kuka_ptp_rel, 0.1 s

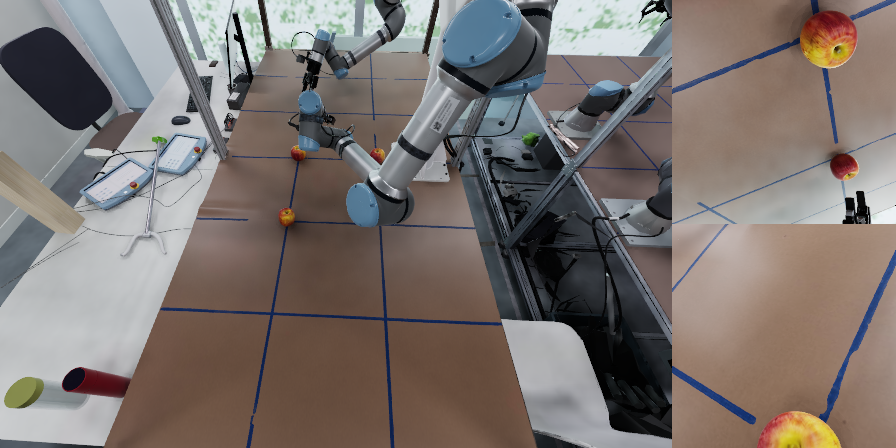R joints 57 -77 72 -13 126 45, 592 -434 102, 32 49 -81, 47 -83 -31, 88. L joints -43 -128 -86 -150 -132 -160, 480 12 258, -1 -73 -68, 92 -27 27, 87. Camera 370 1104 1006, 2 -57 -82, -100 -3 0

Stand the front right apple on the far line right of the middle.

R: PTP_REL {A1 0.13, A2 -0.05, A3 0.18, A4 -0.16, A5 0.12, A6 -0.05}
L: GRIP(87.6)
